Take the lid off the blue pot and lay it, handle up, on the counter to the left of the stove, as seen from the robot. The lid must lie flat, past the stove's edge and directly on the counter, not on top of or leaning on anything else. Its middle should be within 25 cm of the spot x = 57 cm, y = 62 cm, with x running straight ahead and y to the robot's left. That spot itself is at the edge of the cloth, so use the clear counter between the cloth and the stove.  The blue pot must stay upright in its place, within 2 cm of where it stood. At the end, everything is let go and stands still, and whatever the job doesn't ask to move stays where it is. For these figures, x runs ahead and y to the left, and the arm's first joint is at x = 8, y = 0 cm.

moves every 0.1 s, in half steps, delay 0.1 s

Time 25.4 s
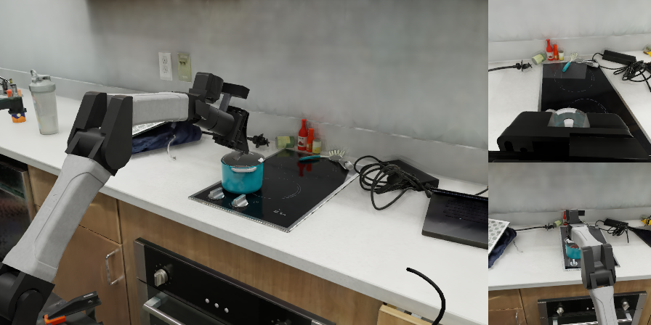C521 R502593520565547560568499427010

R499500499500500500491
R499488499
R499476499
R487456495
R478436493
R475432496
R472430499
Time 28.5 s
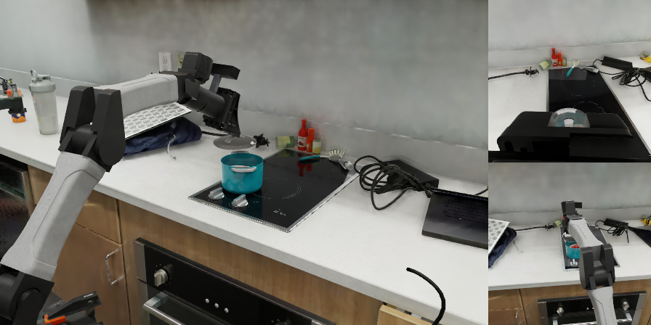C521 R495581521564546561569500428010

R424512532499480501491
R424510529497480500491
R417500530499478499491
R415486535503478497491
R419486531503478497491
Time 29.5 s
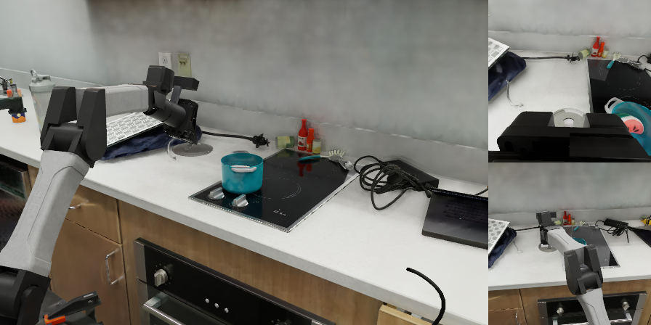C521 R465592535547549574584500446010

R431514525503476497491
R438526524504476496491
R445542523504476496491
R451554518503478497491
R467530511503484497491
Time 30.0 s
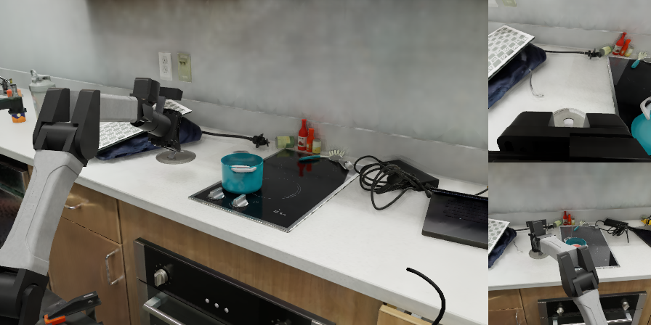C521 R453600540537548579591500458010

R477524513503484497491
R483526511503484497491
R484540506500486497491
R484554501496486498491
R489548500496490498491
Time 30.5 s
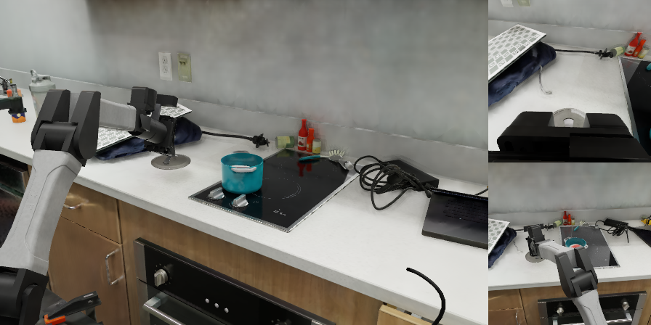C521 R449603542531546583594501465010

R490544501496490498491
R492544500496490498491
R492550497494490497491
R493554495493490498491
R495552494493492498491
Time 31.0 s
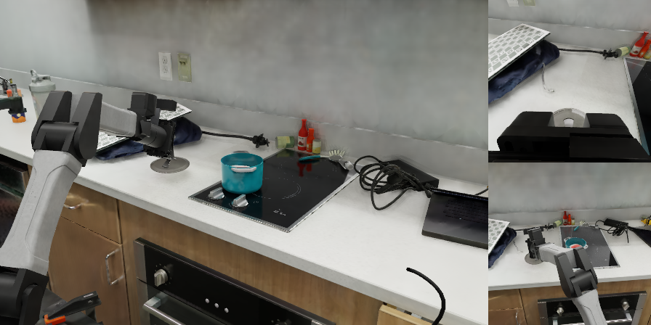C521 R448606543528544585595501468010

R495548494493494498491
R495544494493494498491
R495540494493494498491
R495538494492494500491
R495538491492496500491
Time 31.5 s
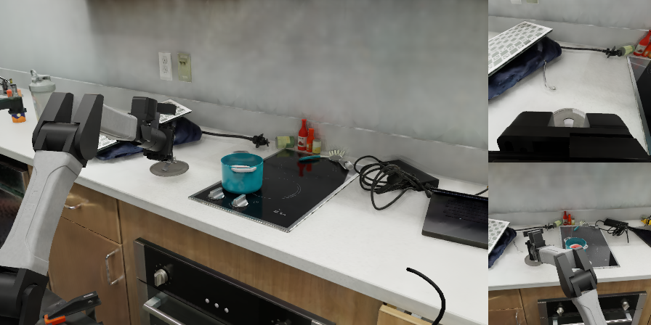C521 R447608544527544586595501470010

R495538491492496500491
R495536491492496500491
R498538491492496500491
R496534493492496500491
R497526494494498500491
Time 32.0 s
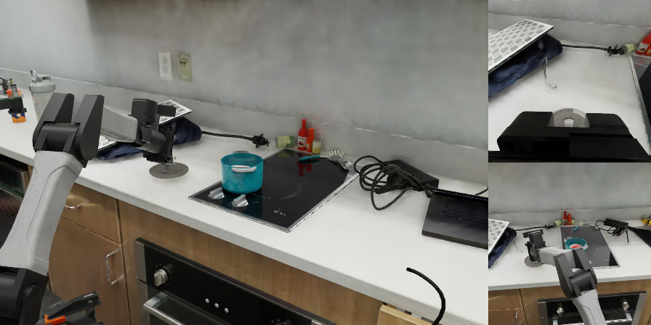C521 R447611543525545586596501471010

R499512496
hold
R500492500
R500492500
R500492500
R500492500
R500492500
R501492501
R501492501
R500494500
R500494500
R500484500501500499540
R500474500500500500540
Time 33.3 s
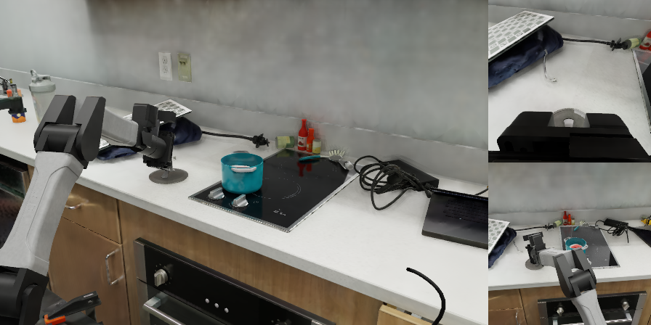C521 R447614542525547585596500472012

R495446483500500500540
R490418466500500500538
R485408451503500500520
R485410448504500499510
R486430456
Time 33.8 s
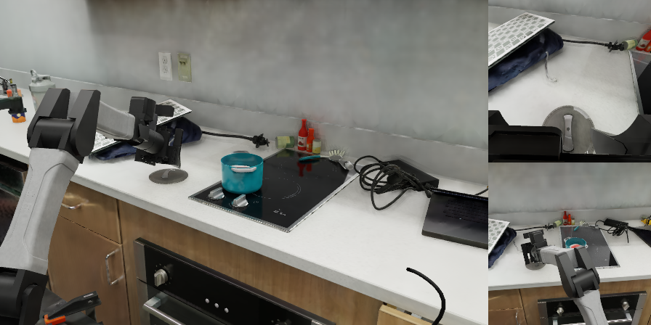C521 R446607538525548584596500472075

R489458464
R490480468
R488488473
R490482480
R491472481
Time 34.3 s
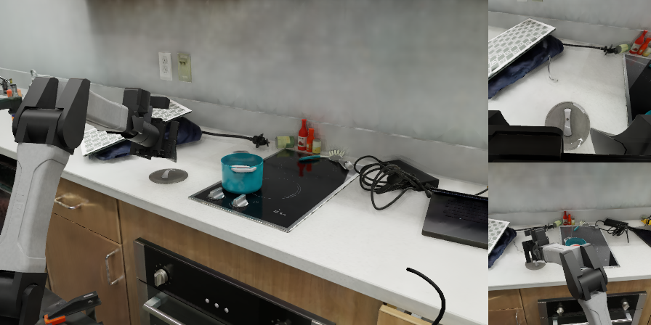C521 R445603532525548584596500472074

R492464483
R492464480
R492464480
R492468486
R495472491
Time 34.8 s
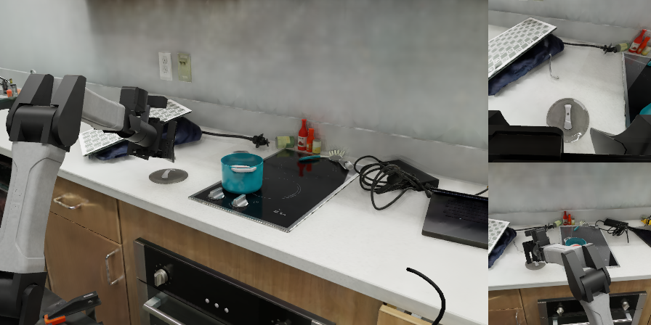C521 R443601529524548584596500472074

R496474496
R497476497
R499476496
R497476494
R499478496
R499484496
R500494497
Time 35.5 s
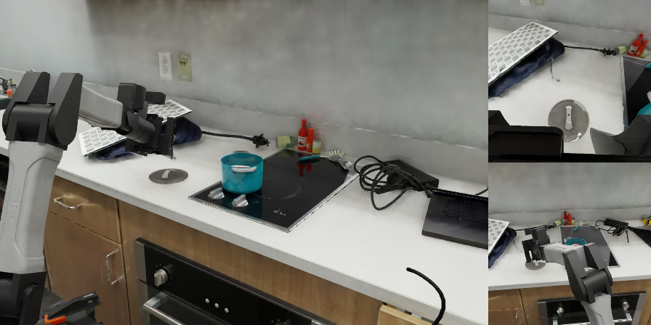C521 R443598528524546585596500473074

R501506499
R501510499
R501510499
R500510500
R499508499
R499508499
R500508500
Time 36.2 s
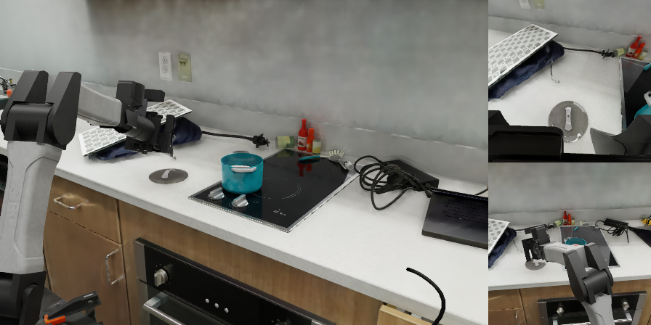C521 R443597528525546585596500472074

R500506500
R500506500
R500506500
R499504501
R500504500
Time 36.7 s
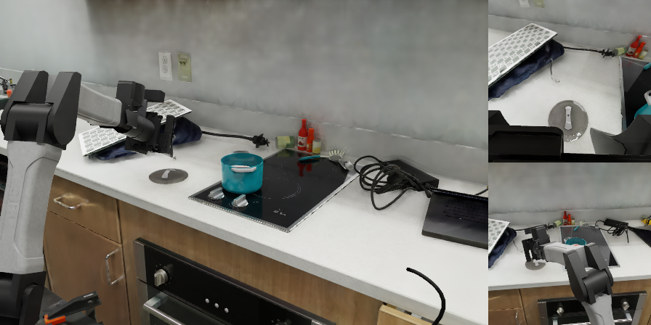C521 R443597528525546585596500472074

R500504500
R499504501
R499504501
R500504500
R500504500
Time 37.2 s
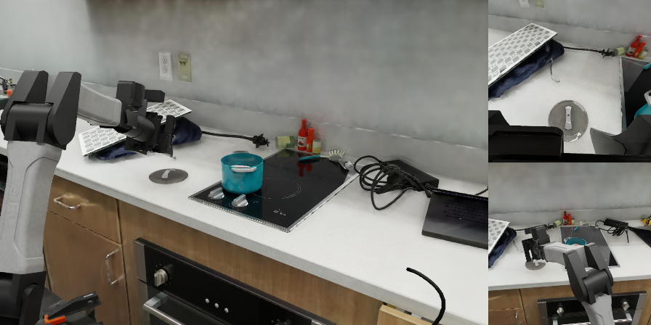C521 R443597528525546585596500472074

hold
R500504500
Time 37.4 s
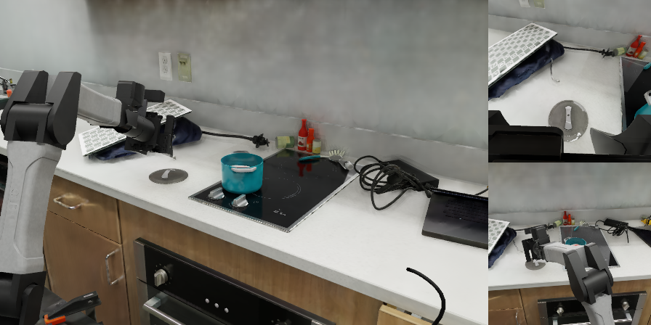C521 R443597528525546585596500472074

done
